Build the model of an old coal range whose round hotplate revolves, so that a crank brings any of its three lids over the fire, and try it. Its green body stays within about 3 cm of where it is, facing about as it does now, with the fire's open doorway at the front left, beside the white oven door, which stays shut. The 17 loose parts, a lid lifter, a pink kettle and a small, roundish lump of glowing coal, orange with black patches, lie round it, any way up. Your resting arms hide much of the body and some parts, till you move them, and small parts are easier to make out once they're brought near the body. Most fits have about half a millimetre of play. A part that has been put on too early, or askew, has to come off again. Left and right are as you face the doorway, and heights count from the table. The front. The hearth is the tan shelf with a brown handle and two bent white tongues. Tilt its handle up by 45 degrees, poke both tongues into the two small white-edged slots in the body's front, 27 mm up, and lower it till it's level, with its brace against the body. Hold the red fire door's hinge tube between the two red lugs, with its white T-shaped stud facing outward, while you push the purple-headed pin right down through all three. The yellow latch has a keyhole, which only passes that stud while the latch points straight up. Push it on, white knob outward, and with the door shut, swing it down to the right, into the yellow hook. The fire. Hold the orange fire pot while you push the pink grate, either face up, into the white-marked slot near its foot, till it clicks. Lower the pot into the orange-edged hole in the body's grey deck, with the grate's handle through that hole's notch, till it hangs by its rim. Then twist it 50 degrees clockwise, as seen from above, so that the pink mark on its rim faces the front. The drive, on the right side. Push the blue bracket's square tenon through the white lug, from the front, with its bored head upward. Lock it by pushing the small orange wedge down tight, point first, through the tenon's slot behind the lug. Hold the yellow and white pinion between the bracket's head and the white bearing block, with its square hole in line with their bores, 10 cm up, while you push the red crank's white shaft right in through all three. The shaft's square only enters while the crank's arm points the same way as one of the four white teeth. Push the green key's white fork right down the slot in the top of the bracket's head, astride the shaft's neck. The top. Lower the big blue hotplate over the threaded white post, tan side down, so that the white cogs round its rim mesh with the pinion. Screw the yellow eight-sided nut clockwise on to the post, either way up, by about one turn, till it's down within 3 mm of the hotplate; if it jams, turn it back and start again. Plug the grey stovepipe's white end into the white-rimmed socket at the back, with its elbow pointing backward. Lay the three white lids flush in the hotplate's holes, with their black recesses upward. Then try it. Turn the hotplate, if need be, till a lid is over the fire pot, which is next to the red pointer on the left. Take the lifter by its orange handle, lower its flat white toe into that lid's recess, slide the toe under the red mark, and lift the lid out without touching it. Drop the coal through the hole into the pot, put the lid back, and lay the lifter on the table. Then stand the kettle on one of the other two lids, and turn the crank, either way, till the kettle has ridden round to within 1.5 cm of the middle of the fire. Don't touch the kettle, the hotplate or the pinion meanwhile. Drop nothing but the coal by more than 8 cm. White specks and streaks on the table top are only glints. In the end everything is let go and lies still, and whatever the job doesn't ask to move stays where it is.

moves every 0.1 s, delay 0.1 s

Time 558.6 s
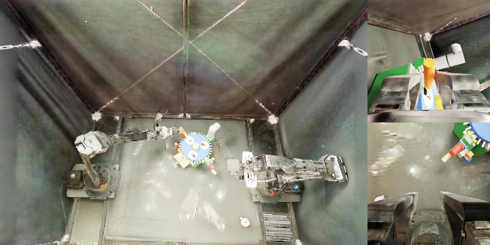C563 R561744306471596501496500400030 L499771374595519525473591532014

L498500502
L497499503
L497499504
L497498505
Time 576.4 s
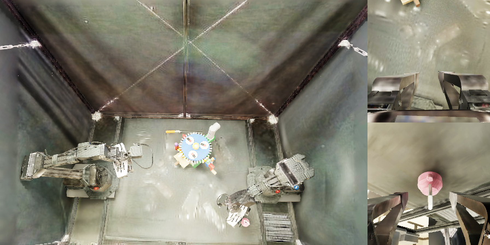C563 R578800259539587470436501423057 L436746314531595499481507598027

L499497487506519503500
L503500495503509502500
L505502500502503502500
L505503500501502502500
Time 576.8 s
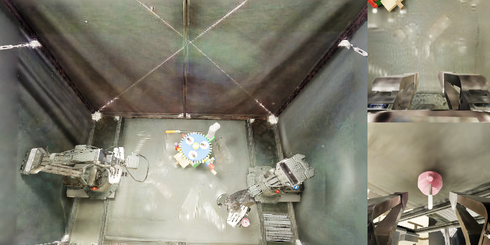C563 R578799259538587470436501423057 L434744310531595499501501600027

L505503500
L505503500
L505502500
L504501499
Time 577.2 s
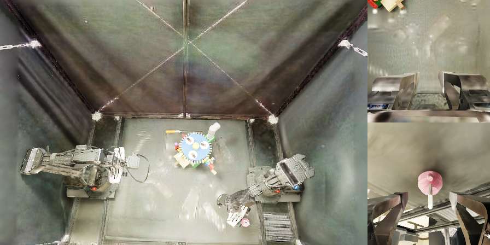C563 R578799259538587469436501423057 L435744310530595499502500600027

L502501500
hold
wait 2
R505509500500500498500
R510517498
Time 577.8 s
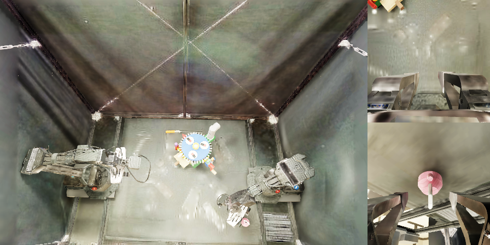C563 R578799258538587469436501423057 L435744310529596499502500600027

R513524495
R514526493
R509520493
R504513494500499500500
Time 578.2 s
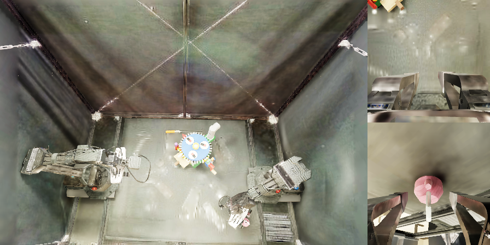C563 R581806256539587469436501423057 L435744310529596499502500600027

R502507497
R502505499
R502503500
R503503501
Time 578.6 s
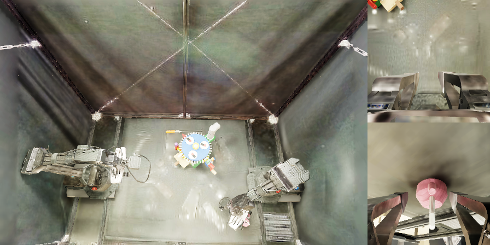C563 R581808255538587469436501423057 L435744310529596499502500600027

R502503501
R503503501
R502502501
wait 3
R500501501500500500460
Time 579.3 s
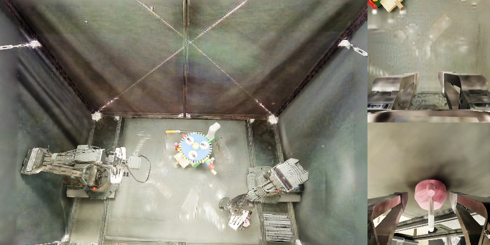C563 R582808255539587469436501423057 L435744310529596499502500600027

R501501501500500500460
R500500500500500500460
R500500500500500500460
R500500500500500500460
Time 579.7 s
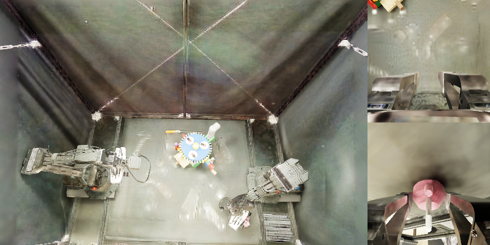C563 R582808255539587469437501423042 L435744310529596499502500600027

R500500500500500500460
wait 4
R498489499500500501490
R496479498499500502490
R490466504497495508490
R484459510495490514490
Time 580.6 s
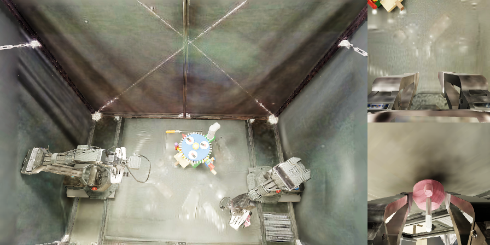C563 R582805256539587470438501422042 L435744310529596499502500600027

R470458525494482521490
R459460537494477526490
R452463547498474526490
R450465551502474525490
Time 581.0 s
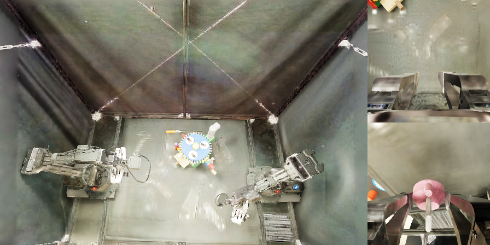C563 R574793265526593472461484409042 L435744310529596499502500600027

R450471552506473520490
R450475554509472516490
R449475555511470512490
R449475556512470509490
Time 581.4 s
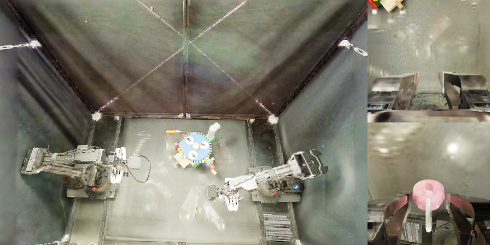C563 R559784284513598486501485401042 L435744310529596499502500600027

R448475556513470506490
R448476557514470504490
R448476557514469501490
R449477558515470499490
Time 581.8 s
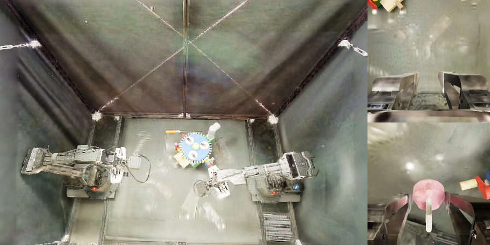C563 R543778303511599506542501409041 L435744310529596499502500600027

R449478559515471496490
R449479559515471494490
R449482560515472491490
R450484560515474489490
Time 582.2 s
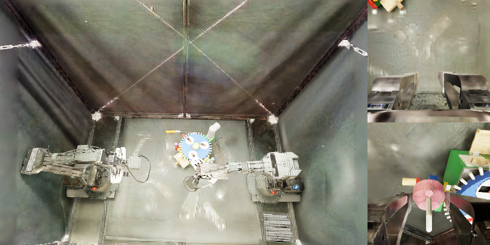C563 R527773322513595527575508435041 L435744310529596499502500600027

R458489553513478488490
R465493546511482488490
R478493528507490494490
R489491515504497499490
